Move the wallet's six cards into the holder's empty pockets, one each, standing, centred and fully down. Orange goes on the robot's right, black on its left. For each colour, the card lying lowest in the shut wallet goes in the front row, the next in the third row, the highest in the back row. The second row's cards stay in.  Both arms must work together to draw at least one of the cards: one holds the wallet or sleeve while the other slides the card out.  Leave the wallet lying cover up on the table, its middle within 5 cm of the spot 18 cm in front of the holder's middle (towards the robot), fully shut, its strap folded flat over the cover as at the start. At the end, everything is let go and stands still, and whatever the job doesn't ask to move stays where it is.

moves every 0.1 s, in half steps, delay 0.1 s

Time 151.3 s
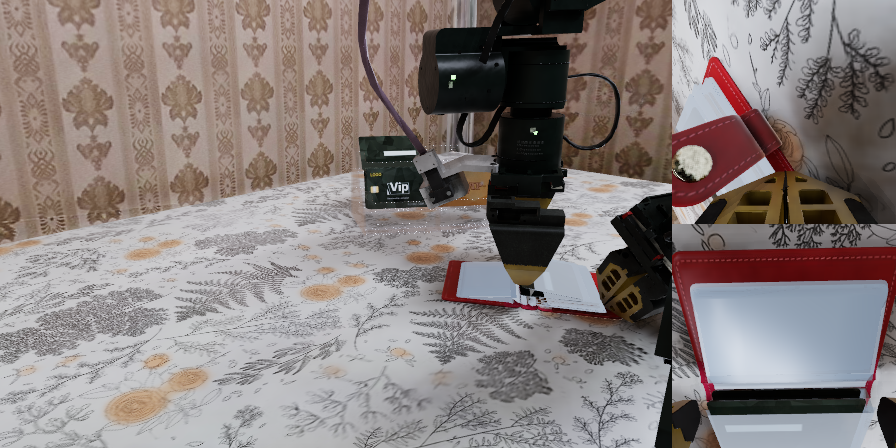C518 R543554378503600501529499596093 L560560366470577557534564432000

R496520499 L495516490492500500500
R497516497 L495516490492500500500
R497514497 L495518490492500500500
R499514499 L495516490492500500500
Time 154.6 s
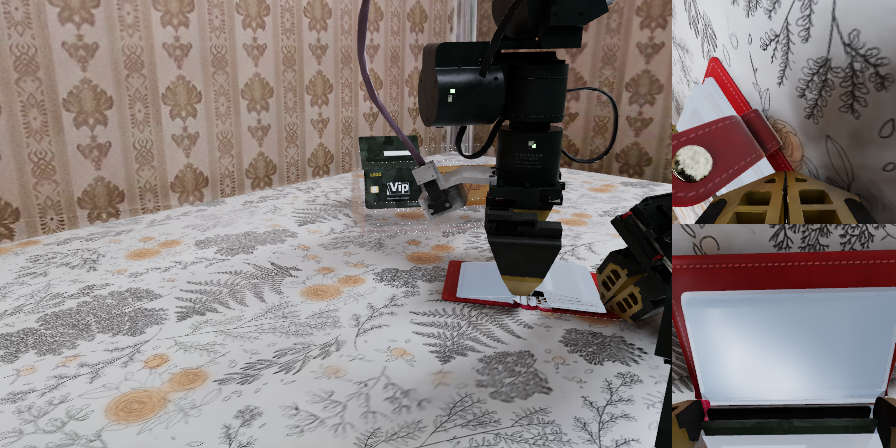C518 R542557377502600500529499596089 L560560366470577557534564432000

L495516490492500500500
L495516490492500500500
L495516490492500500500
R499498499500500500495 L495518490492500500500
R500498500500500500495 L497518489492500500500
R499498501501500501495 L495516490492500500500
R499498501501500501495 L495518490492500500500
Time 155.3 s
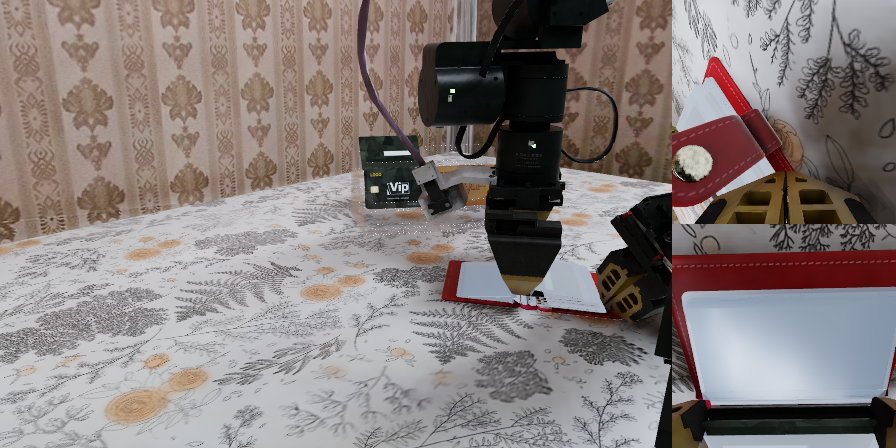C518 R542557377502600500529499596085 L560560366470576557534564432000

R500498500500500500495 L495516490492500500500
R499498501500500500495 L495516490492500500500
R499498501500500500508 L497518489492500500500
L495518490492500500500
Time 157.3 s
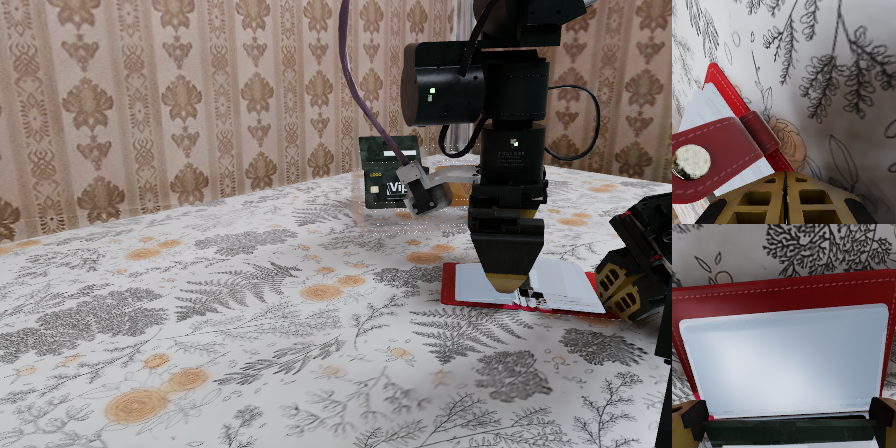C518 R539557378503600499530500595085 L559560366470576557535565432000

R493500507 L500516489490502499500
R496502507 L500516489490502499500
R496502507 L500516489490502499500
R496502507 L498516487490502499500
R496502504 L500516489490502499500
R496502504 L500516489490502499500
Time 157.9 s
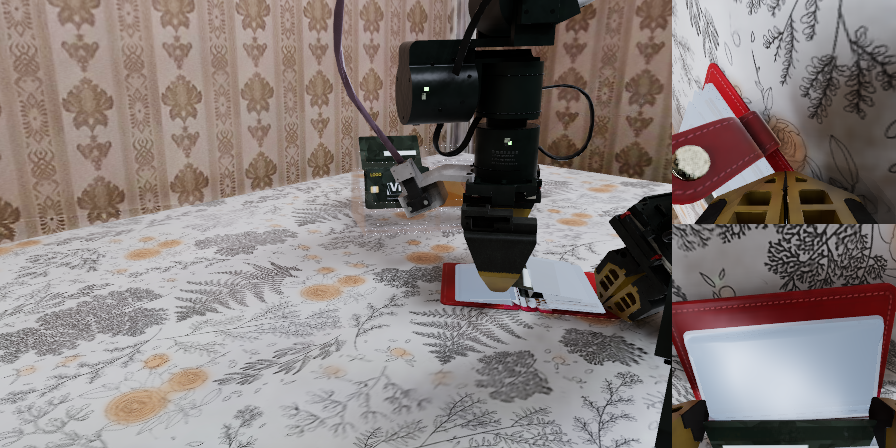C518 R538557378503600499530500595085 L559560366470576557535565432000

R496502504 L498516487490502499500
R497500503 L500516489490502499500
L500516489490502499500
L500516489490502499500
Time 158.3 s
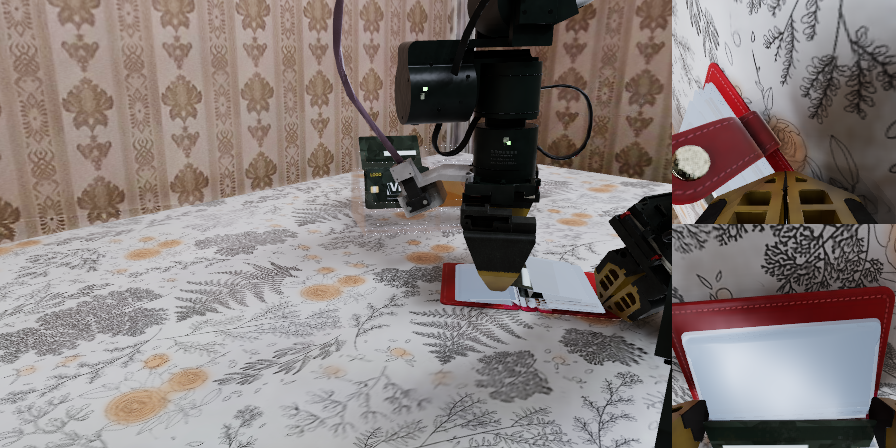C518 R538557378503600499529500596085 L559560366470576557535565432000

L500516489490502499500
R485500505502500504500 L498516487490502499500
R473498508503500506500 L500516489490502499500
R473498508503500506500 L500516489490502499500
R476500508503500506500 L500516489490502499500
R485502508503500503500 L498516487490502499500
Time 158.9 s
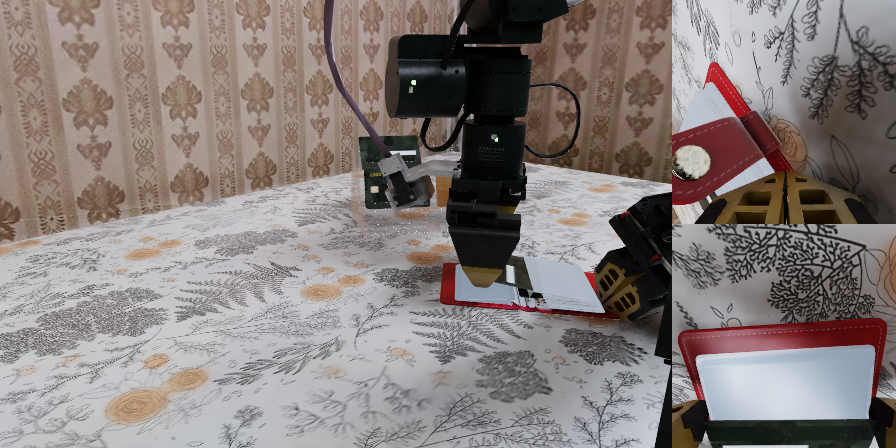C518 R534556379499600500529501596085 L559560366470576557535565432000

R482502508503500503500 L498516487490502499500
R488504508 L498516487490502499500
R490506507504502501500 L498516487490502499500
R495508506 L498516487490502499500
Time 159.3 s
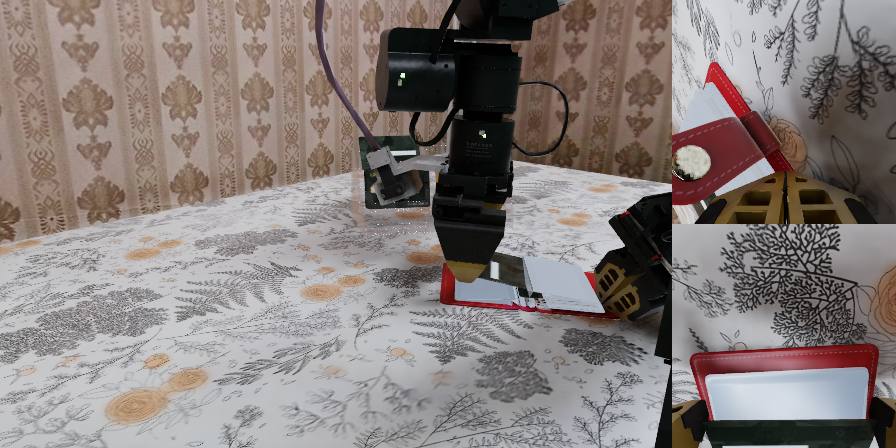C518 R530555380496600500529501596085 L559560366470576557535565432000

R490506505504500501500 L498516487490502499500
R486506506 L498516487490502499500
R492504506 L498516487490502499500
R496506504 L498516487490502499500
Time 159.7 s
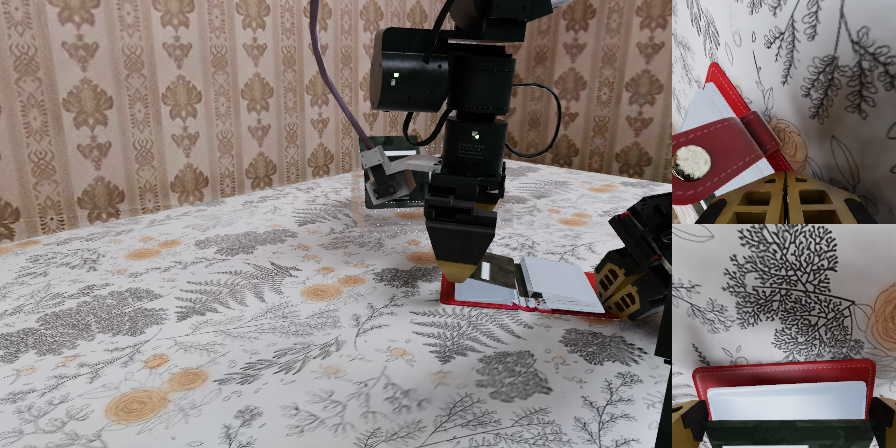C518 R528555381495600501529501596085 L559560366470576557535565432000

R507506504 L498516487490502499500
R510506501 L498516487490502499500
R511506500 L498516487490502499500
R511506502 L498516487490502499500
R511506500 L498518487490502499500
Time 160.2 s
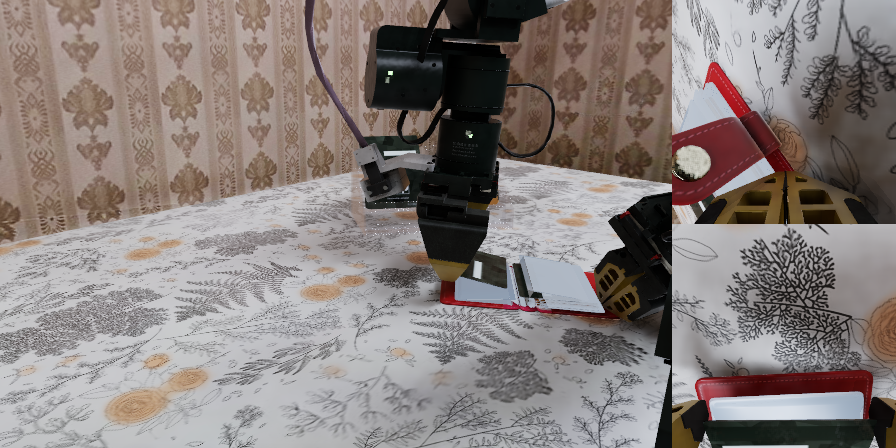C518 R527555381494600501529501596085 L559560366470576557535565432000

R508506500 L498516487490502499500
R507504498 L498516487490502499500
R504502498 L498516487490502499500
L498516487490502499500
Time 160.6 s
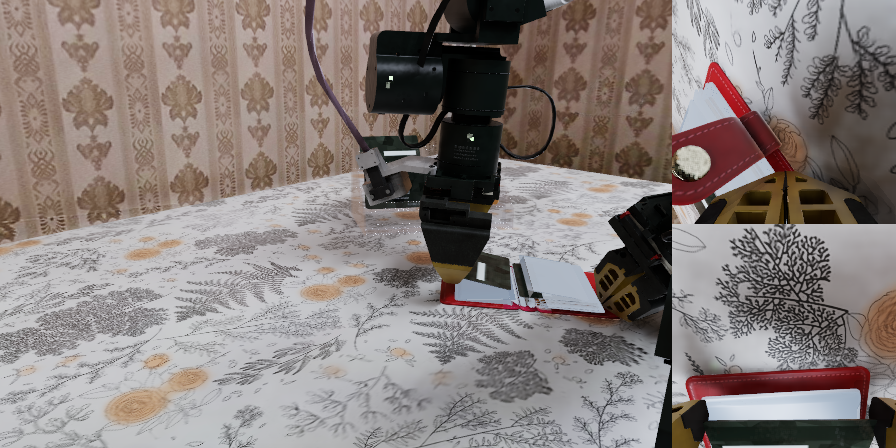C518 R528556382495600502529500596085 L559560366470576557535565432000

L501516487490502499500
L498516487490502499500
R500466500507508507500 L498516487490502499500
R500430500515514514500 L499516486490502499500
R497400509522522520500 L495484473490502499500
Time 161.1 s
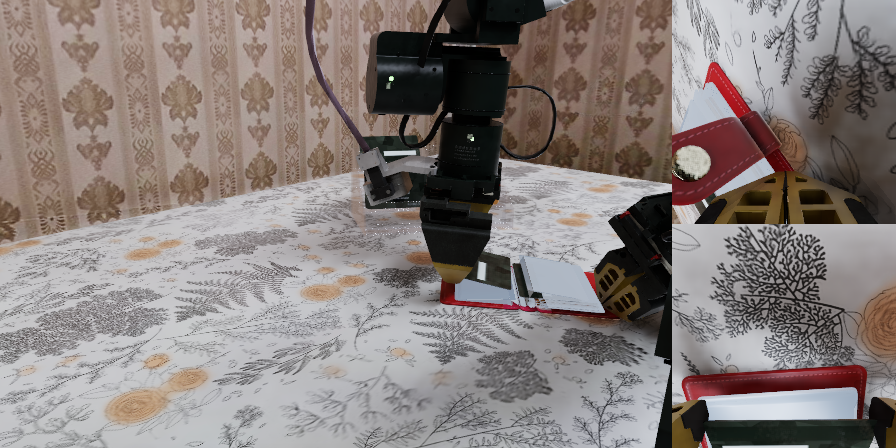C518 R528556382496600504530498595085 L559560366470576557535565432000

R492368509528528529500 L490450461490502499500
R485360516528530537500 L465428446490496496514
R481368529530530541500 L438414440493490496508
R486392542531532540500 L398432433491480495515
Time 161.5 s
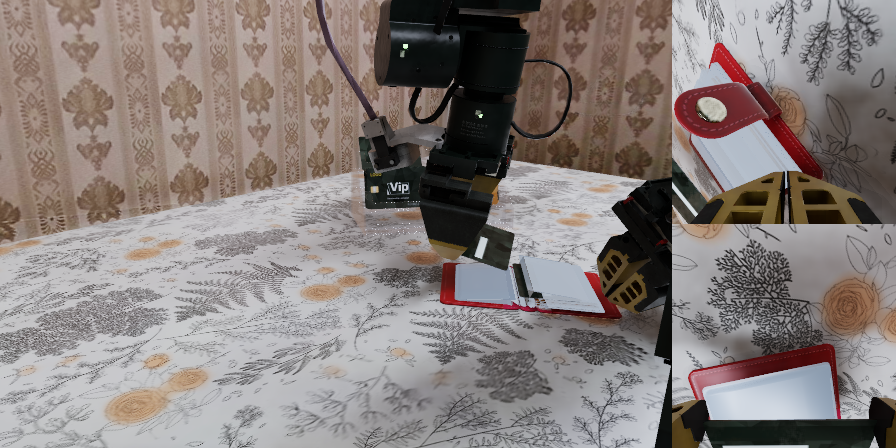C518 R527547383490598518539487591085 L558554363472579555536562430006

R488418549533534538500 L366458424486474498508
R488436551535536538500 L351474416480474498518
R483440550537536543500 L355474418480478498512
R476434552537536548500 L365472421483482495518
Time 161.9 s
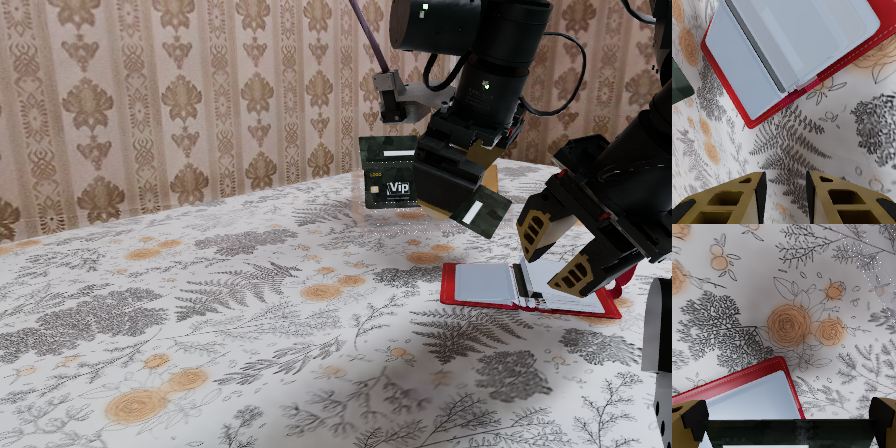C518 R527541390485592536553477582085 L536546354465581547552558437025

R474424552539536552500 L371474424481486494512
R472418553539536555500 L377476424481490491518
R474418555539536555500 L381478428481494491512
R477418555540534554500 L386468438485496489518
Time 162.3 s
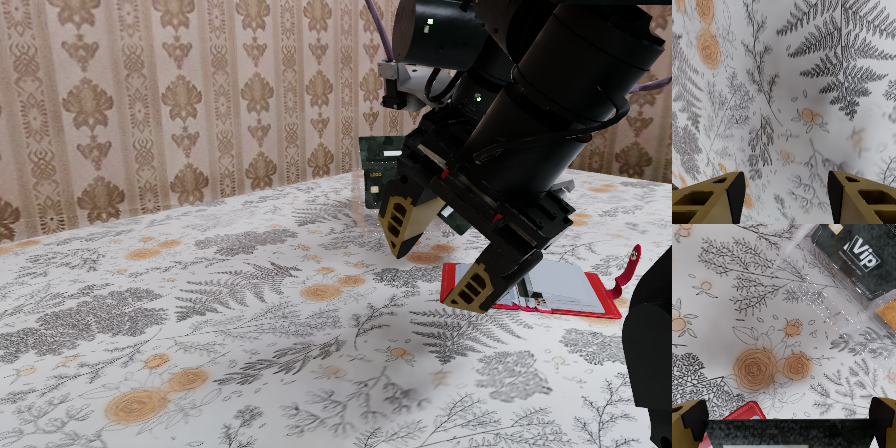C518 R525539398479580556567470568085 L510543341460586532567551447049

R479418555540534554500 L386454452493498490512
R479422555540534554500 L381446463495500490518
R482430554540536551500 L378448463495500493512
R486438556541536549500 L426462483497508494507
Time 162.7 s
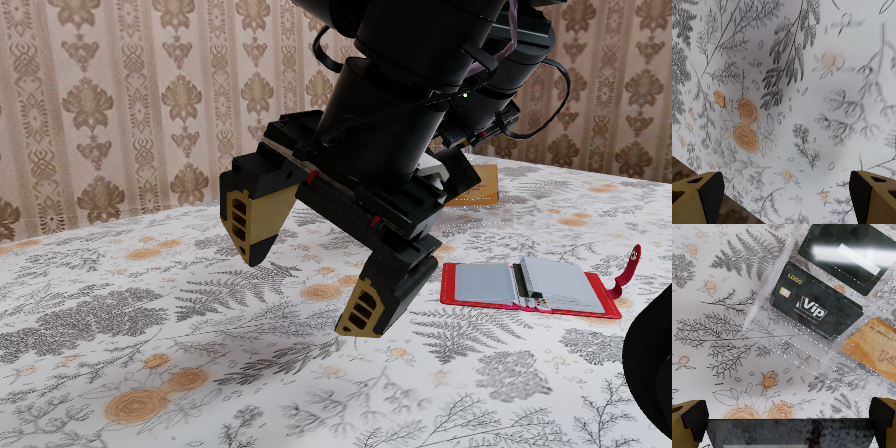C518 R523532405475564572581472552085 L488540329462590520579543455072

R485446557543536548500 L472470501501514499500
R482452554543536545500 L503472517504518501500
R481454556543536545500 L508472515504512501500
R487454561543536542500 L505472513504508501500
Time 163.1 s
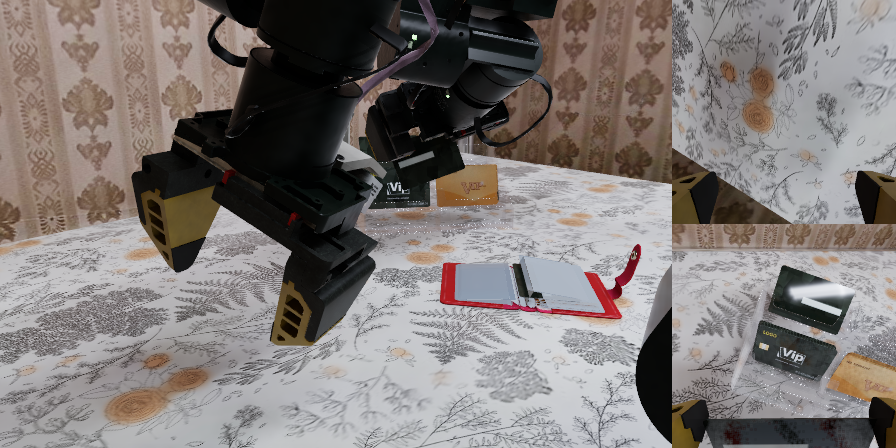C518 R520527411476545586592481535085 L481539327465592518580539454075

R498454564541534538500 L505472513504508501500
R504460569539530531500 L503476511506506503500
R505466571536528526500 L505482507
R504478578529520519500 L503490503
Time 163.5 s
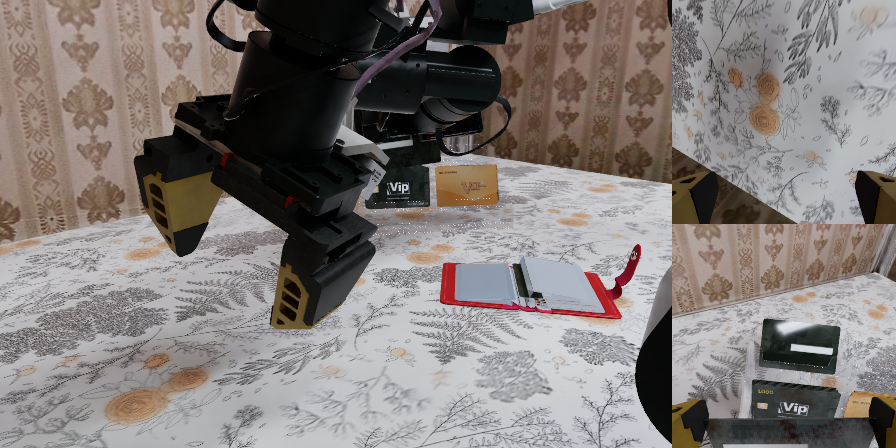C518 R517524420485527595598493518085 L481537328465592520578540452075

R503488585522514512500 L501492501
R503496588516506506500 L499496501
R489470588509502517500
R478430559508500529500
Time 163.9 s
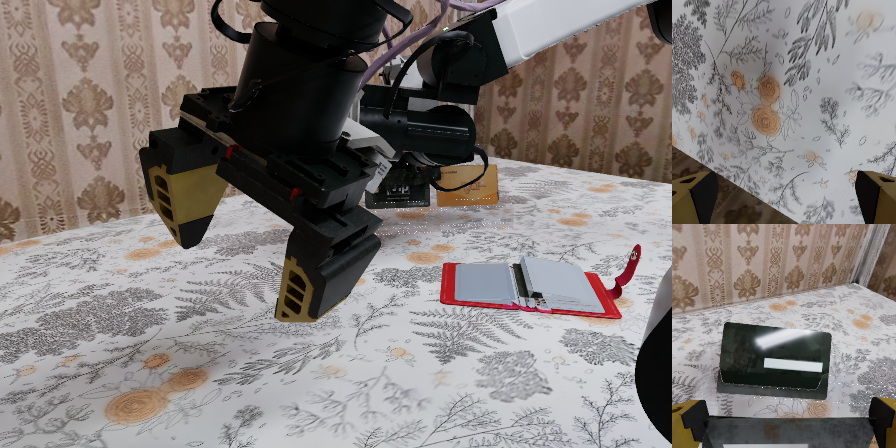C518 R520535433492520598598485511085 L482536328465591521578540452075

R471418531505500532500
R478428509505500527500
R490442502505500518500
R496444502503500517500
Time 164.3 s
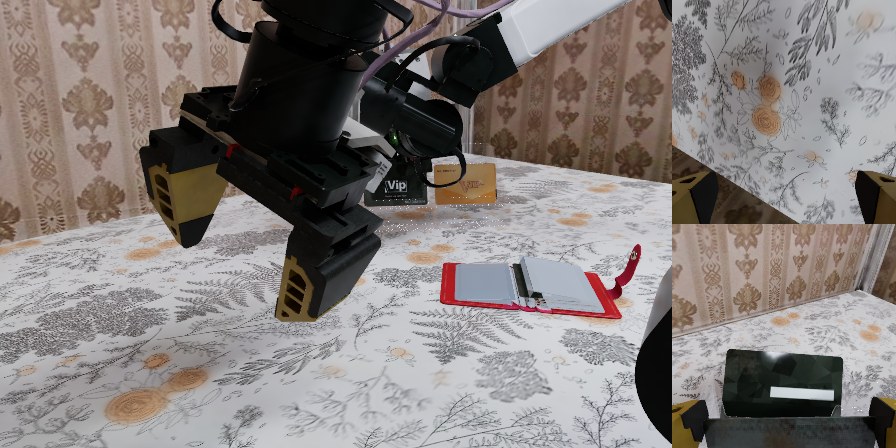C518 R517532439492518598599490510085 L482536328465591521578541452075

R497444500503500517500
R501450501503500514500
R501460501502502510500
R503480500
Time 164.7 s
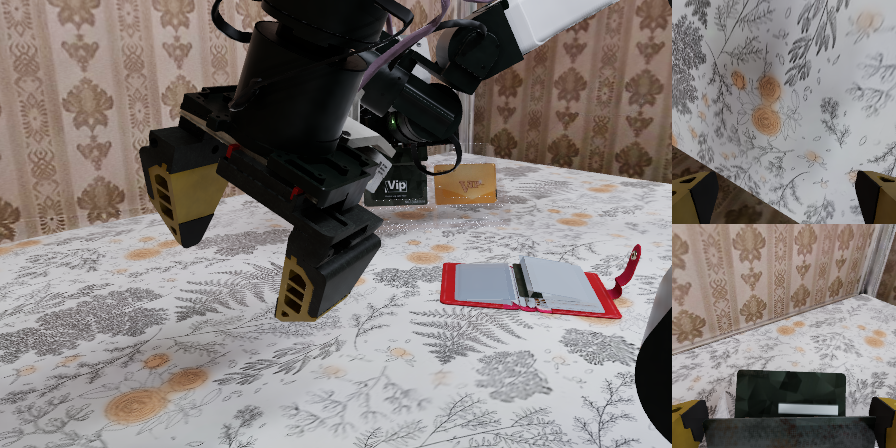C518 R516526439490517598599496511085 L482536328465591521578541452075

hold
R500504500
R500504500
R499504501
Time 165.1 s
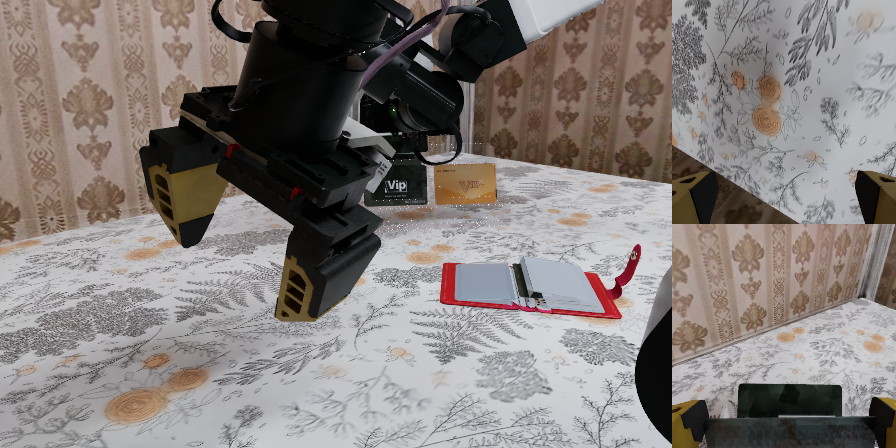C518 R517524439490516598599498510085 L482536328465591521578541452075

R500508500
R500512500
R500512500
R499512501
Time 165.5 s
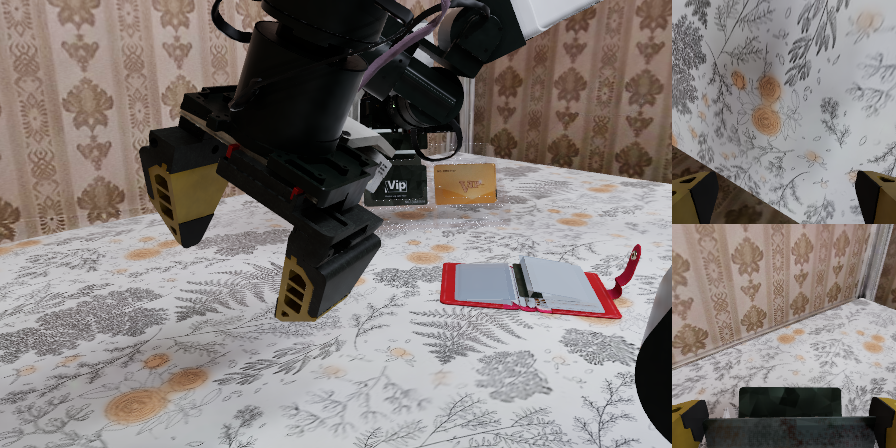C518 R517523439490516598600499510085 L482536328465591521578541452075

R497512500
R499512499
R499512499
R500512500
R499512501
R500512500
R500508500
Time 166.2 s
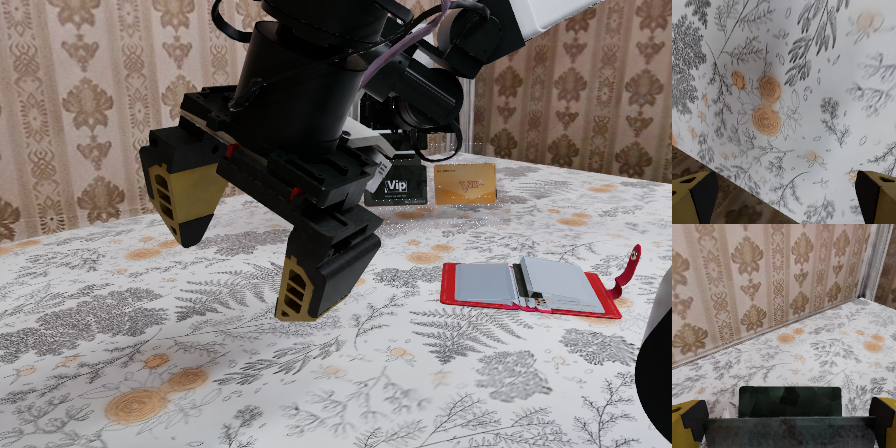C518 R517524439491516598600498510085 L482536328465591521578541452075

hold
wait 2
R500502506496500499500
R499504513491500497500
R498504517487502499500
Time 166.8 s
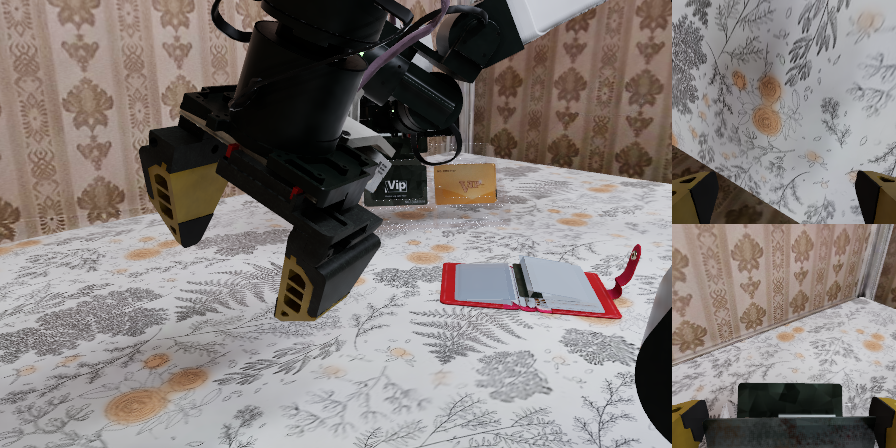C518 R517524439491516598599498510085 L481536328465591521578541452075

R498508520483500501500
R501512525480502498500
R505516527479502497500
R502514518483500498500
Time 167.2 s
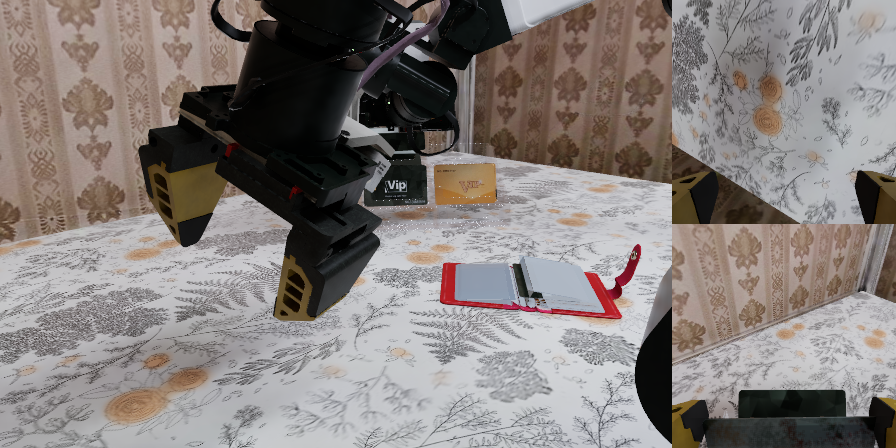C518 R516524441492521597600499509085 L481536328465591521578541452075

R503516514481500496500
R502516513481500496500
R500512511483500498500
R503512514483500498500
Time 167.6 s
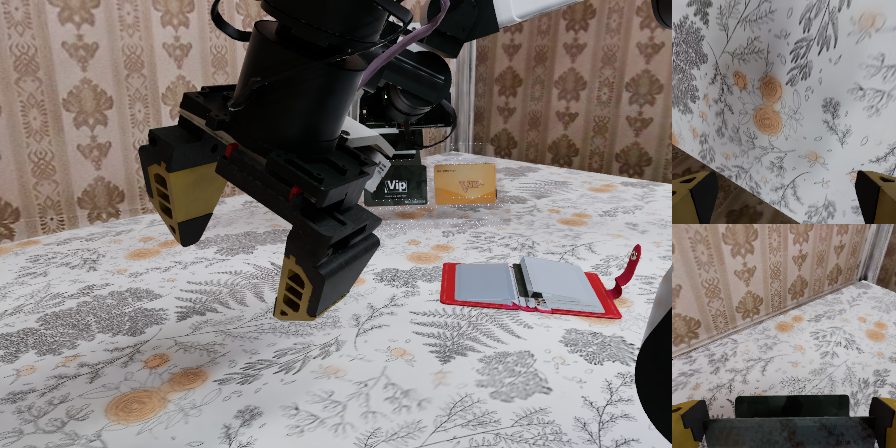C518 R516524444493527596600498508085 L481536328465591521578541452075

R503514517481500496500
R502514515484500499500
R502512510487500499500
R502512504491500497500
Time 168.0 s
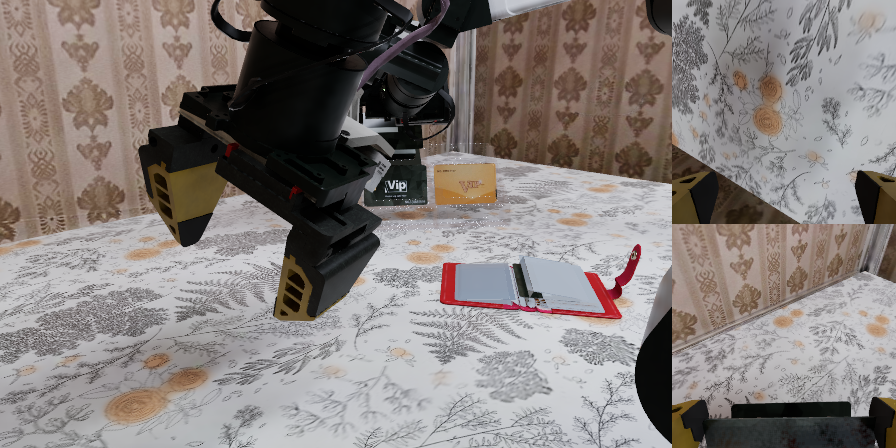C518 R516525446494532595600498507085 L481536328465591521578541452075

R500510500493500499500
R500508500494500500500
R500508500494500500500
R500506500
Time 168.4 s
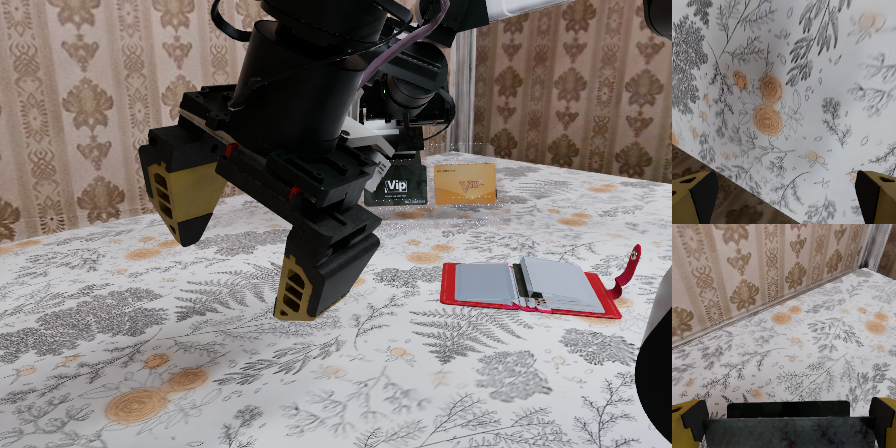C518 R516526446494534594600497507085 L481536328465591521578541452075

hold
hold
hold
hold
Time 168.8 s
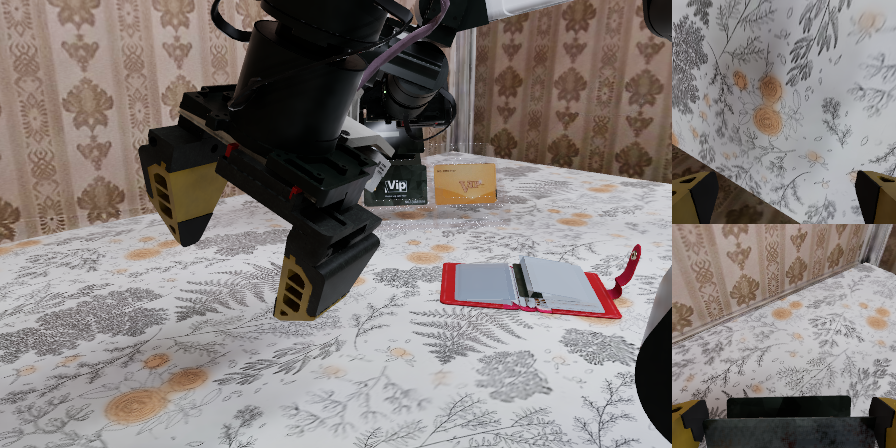C518 R516526446494535593600498507085 L481536328465591521578541452075

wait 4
R500510500
R500520500
R501532501
R501542501
R501544501
R499538501
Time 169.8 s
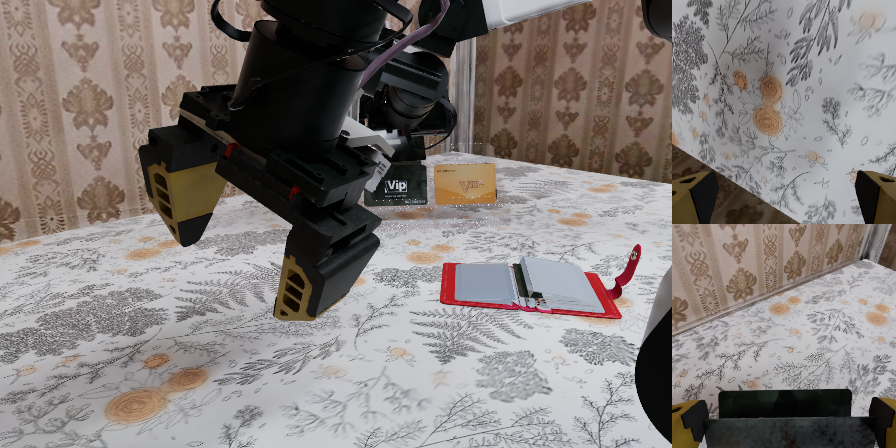C518 R517530446495536593600496507085 L481536328465591521578541452075

R499530501
R500530503
R500530503
R500530503
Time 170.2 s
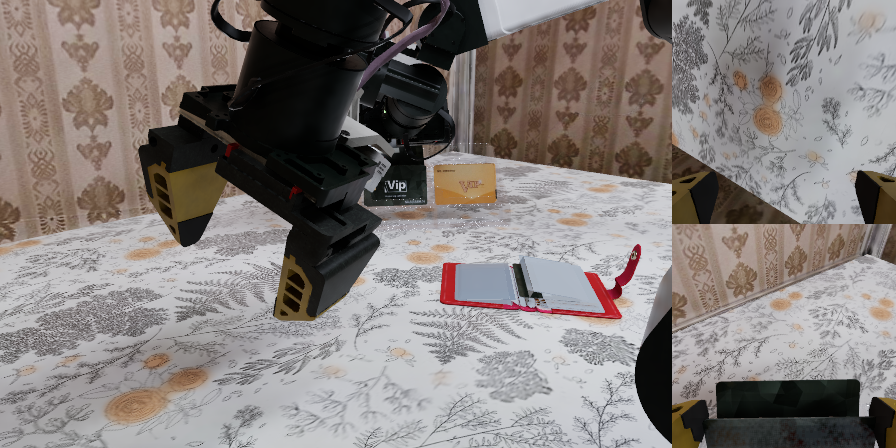C518 R516532446495535593600497507085 L481536328465591521578541452075

R502532504
R502534504
R504532504
R503526503
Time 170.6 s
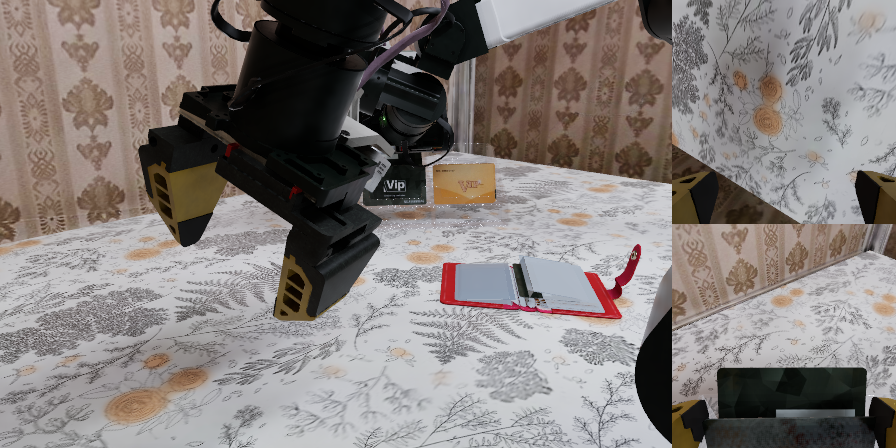C518 R516535446494535593600499507085 L481536328465591521578541452075

R503520503
R503518503
R503518503
R503518503
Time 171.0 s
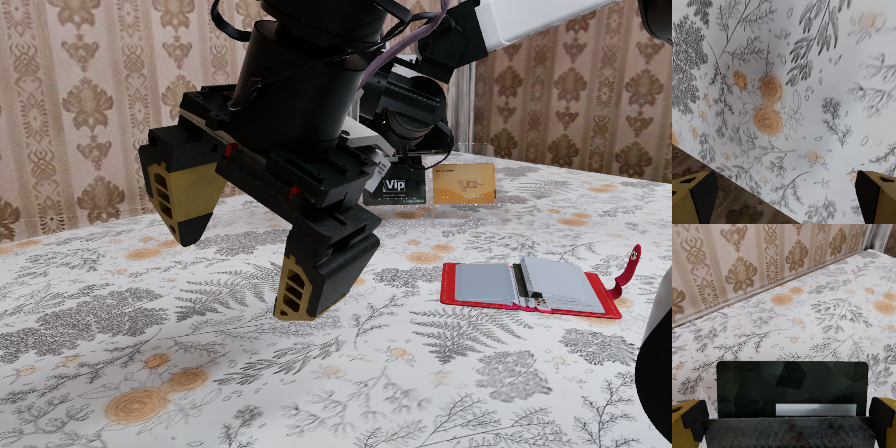C518 R516535446494535593600499507085 L481536328465591521577541452075

R503516503
R504514501
R504514501497498494500
R504514501497498494500
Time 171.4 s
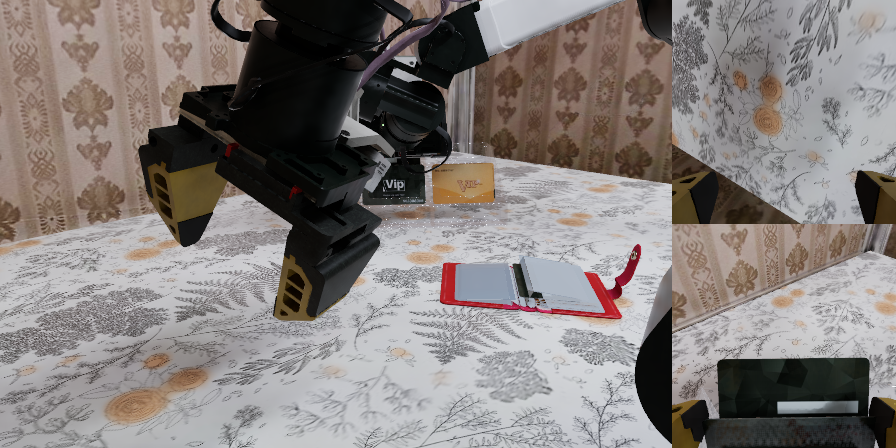C518 R516536447494534594600500506085 L481536328465591521577541452075

R503514500494498495500
R504514498493498496500
R503514497493498496500
R504514498493498496500
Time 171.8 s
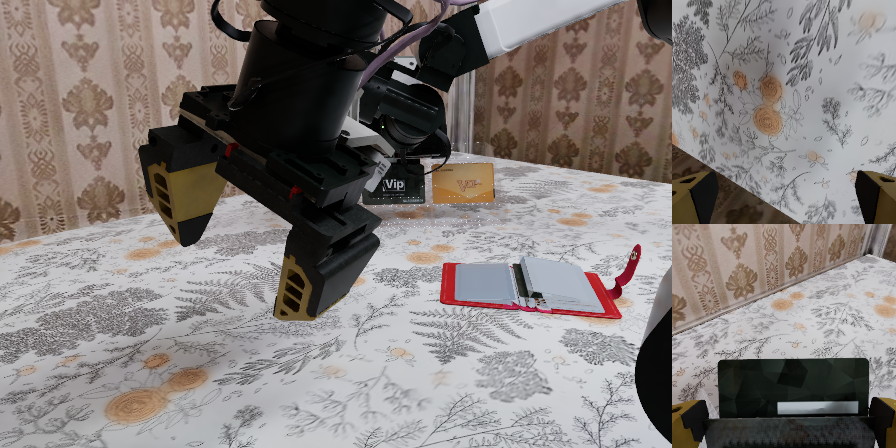C518 R516536447494532595600500506085 L481536328465591521577541452075

R504512496496498496500
R504512493498498496500
R505512488501498496500
R505512486504498496500
R505512483504496496500
R503510479504496496500
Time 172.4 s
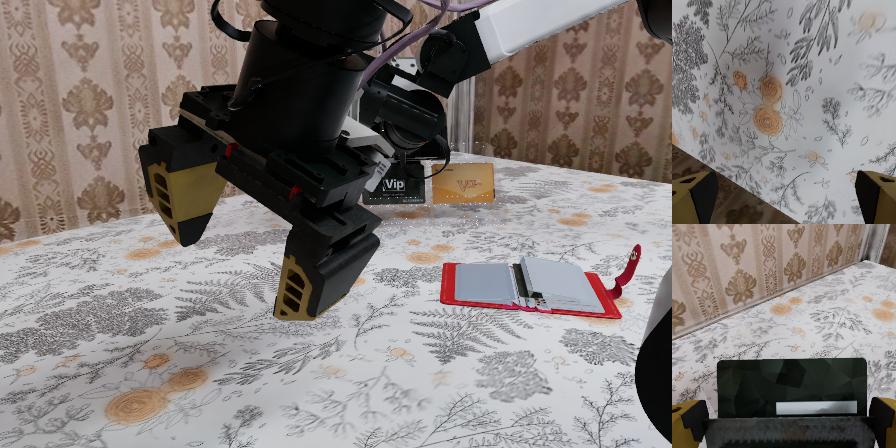C518 R516536447495528596600501505085 L481536328465591521577541452075

R502510477503496494500
R501510476503496494500
R502510474504496493500
R503510476507496493500
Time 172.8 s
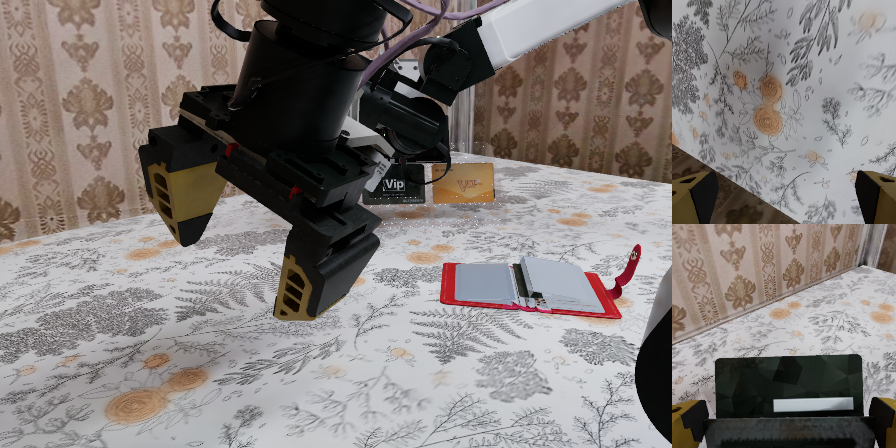C518 R517536447495525597600502505085 L481536328465591521577541452075

R503508479504496493500
R499502483503496494500
R498502485498496496500
R497504483498496496500
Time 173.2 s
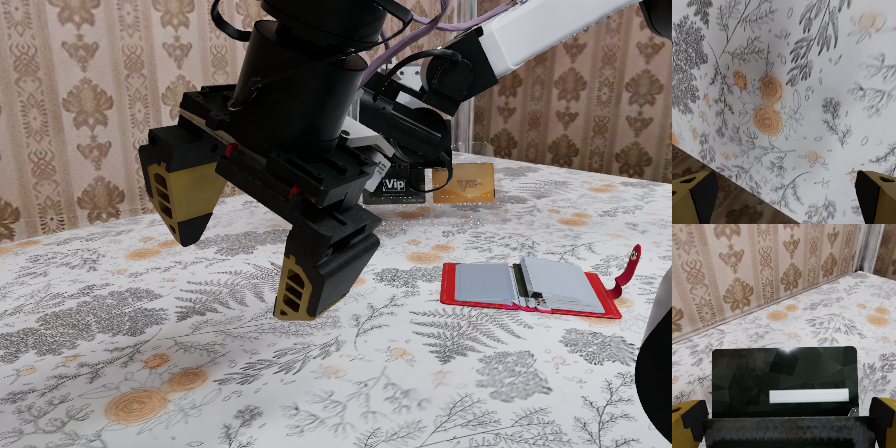C518 R517537446496522597600500504085 L481536328465591521577541452075

R497502483498496496500
R497502483498496496500
R498502485498496496500
R498502485498496496500
R498500487498496496500
R501496490498496496500
R501494493
R501492496501496496500
R500490497503498497500
R499490499504498496500
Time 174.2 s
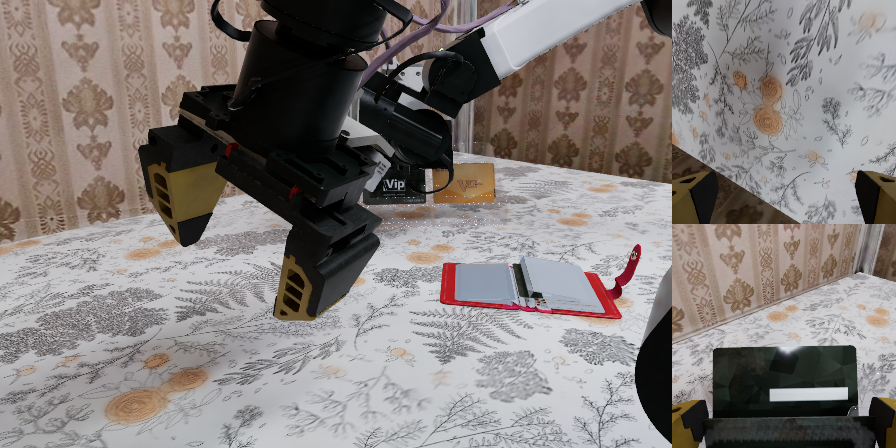C518 R518537445495521598600500505085 L481536328465591521578541452075

R499490499506500497500
R499488499508500497500
R499486501510500498500
R499486501511502497500
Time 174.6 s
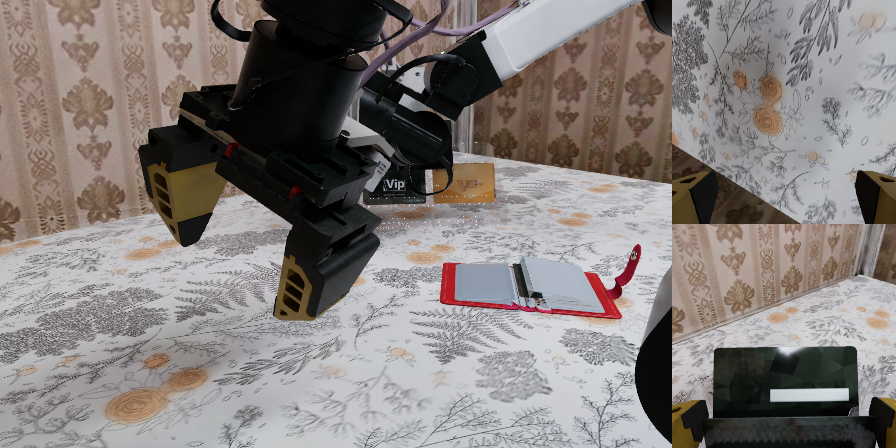C518 R517537446495520598600500505085 L481536328465591521578541452075

R497484500511502497500
R496484502510502498500
R497482503511502500500
R497482503513504501500
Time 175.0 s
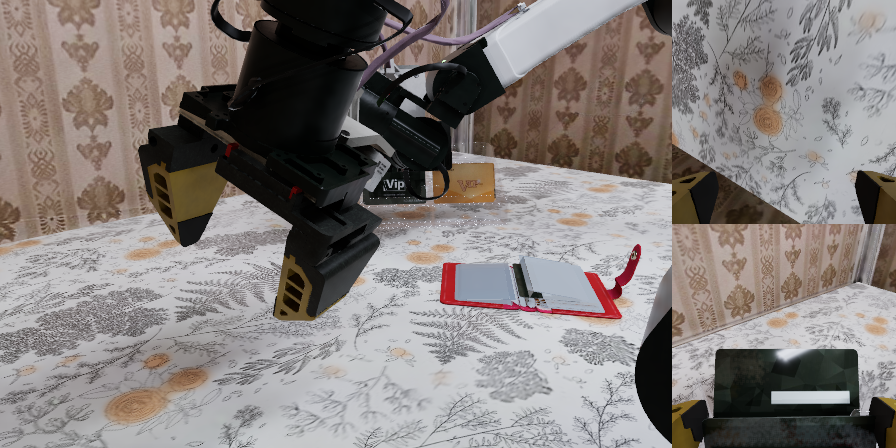C518 R517537446496516599600498505085 L481536328465591521578541452075

R497482503511504502500
R497482503509502503500
R500484503506502503500
R499482501504502504500
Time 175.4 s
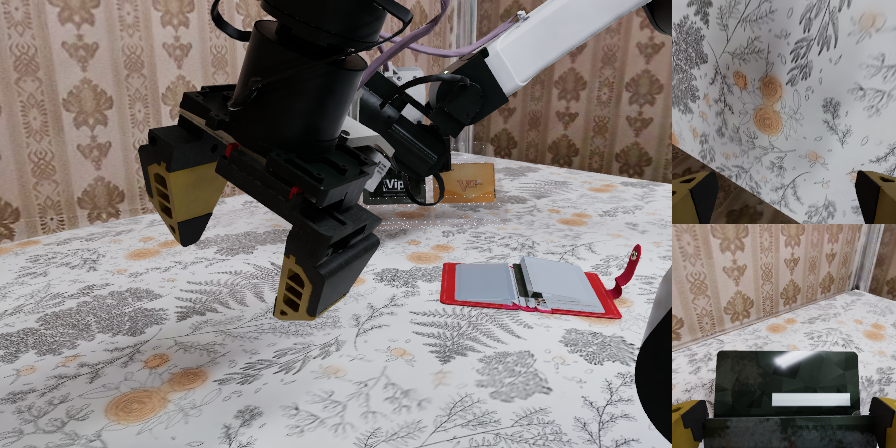C518 R517536446496513599600497504085 L481536328465591521578541452075

R499482501
R499482501
R499482501
R499484501
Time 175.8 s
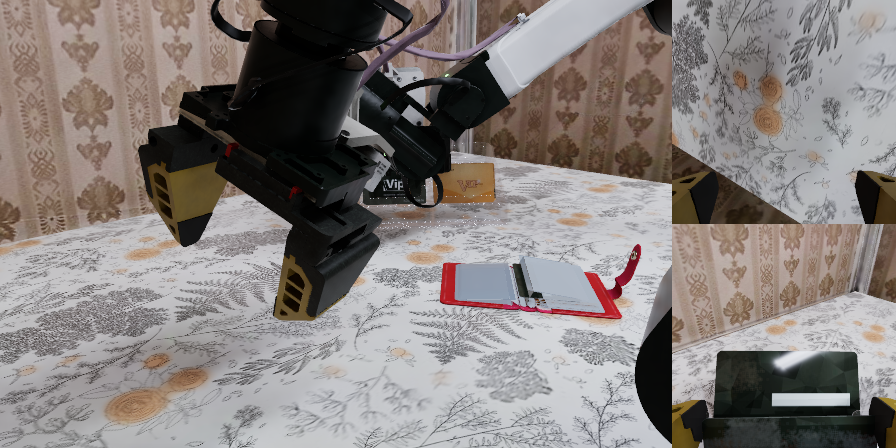C518 R517536446496512599600497504085 L481536328465591521578541452075

R500484503
R500484503
R500486503
R501486501
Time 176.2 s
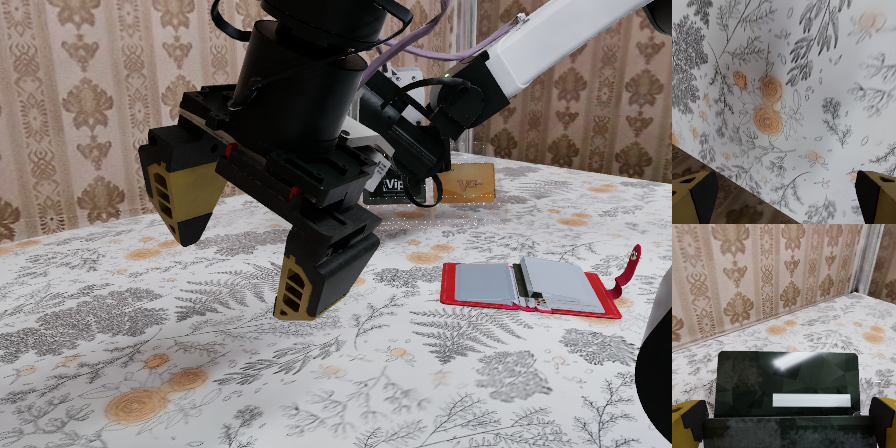C518 R517536446496512599600496504085 L481536328465591521578541452075

R501486501
R501488501
R501488501
R501488501
R501488501
R501488501
R501488501
R501488501
R501490501
R501490501
R501492501
hold
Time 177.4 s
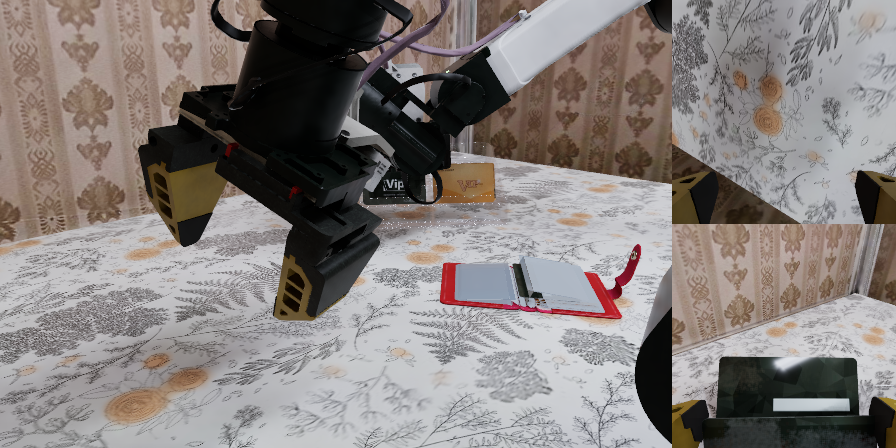C518 R517535446496512599600497504085 L481536328465591521578541452075

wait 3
R501502496
R500502492
R501504487
R499502483
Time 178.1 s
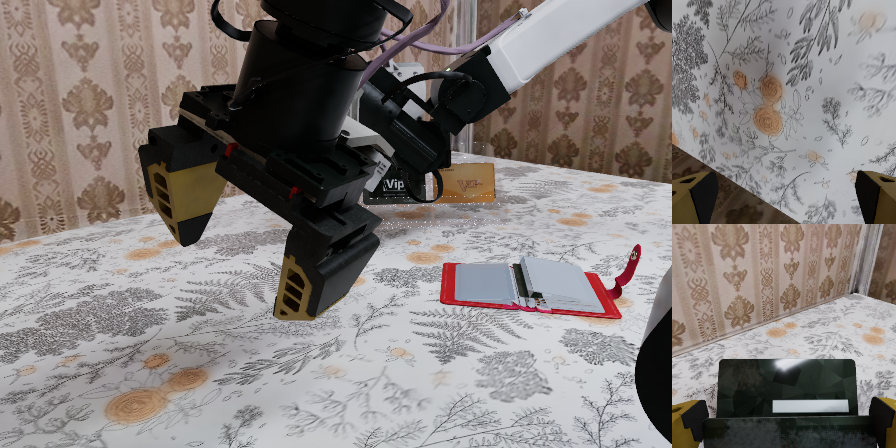C518 R517535446496512599600497504085 L481536328465591521578541452075

R496502480
R495502479
R495506482
R495510485
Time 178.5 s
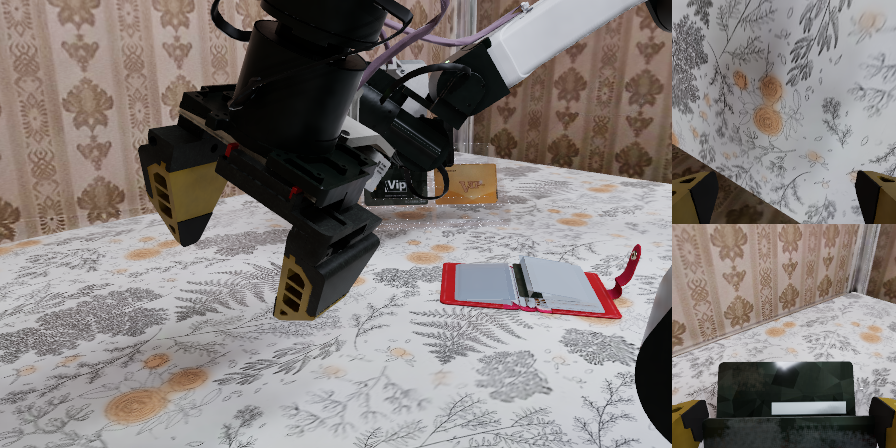C518 R518534444496512599600498504085 L481536328465591521578541452075

R495514490
R494516492
R494514492
R494514492
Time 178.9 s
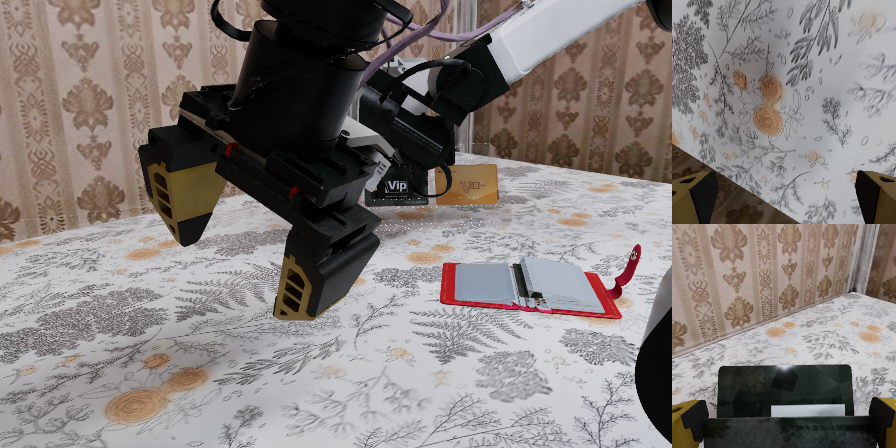C518 R518534443496512599600499504085 L481536328465591521578541452075

R493516493
R495522493
R498526496501500493500
R501524499500500494500
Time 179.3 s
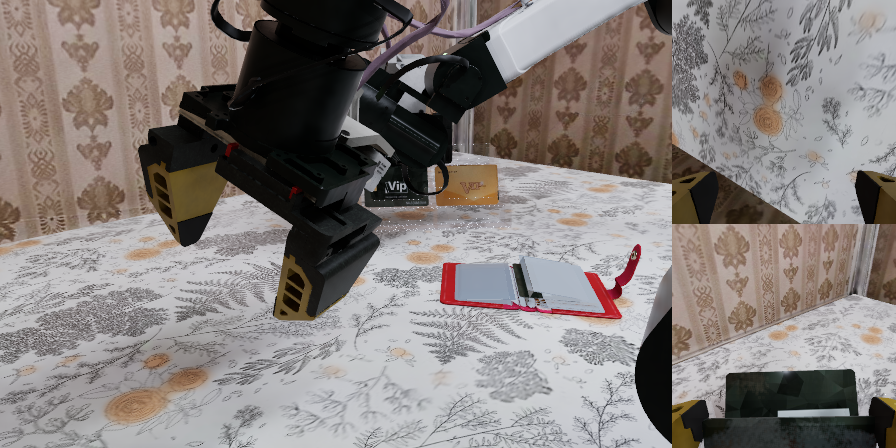C518 R517532443496511599600501504085 L481536328465591521578541452075

R501512501
R500500503
R499496504
R499496504
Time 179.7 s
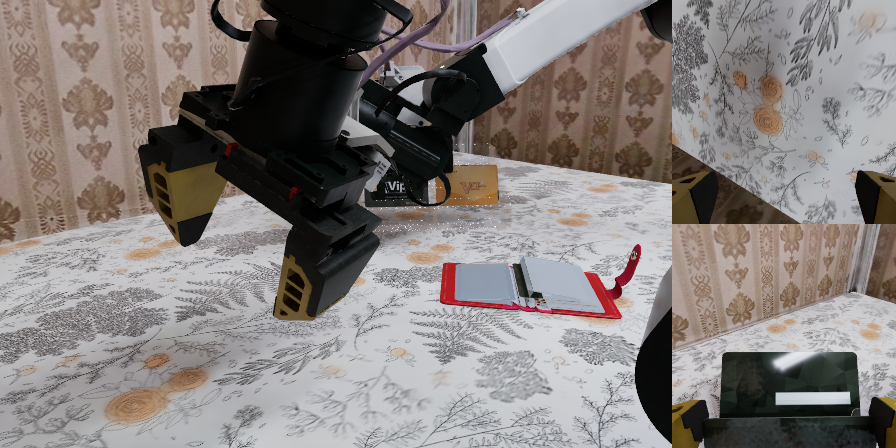C518 R517536442496511599600497504085 L481536328465591521578541452075

R500498503
R500498503
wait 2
R500498497
R501500493
R501500490
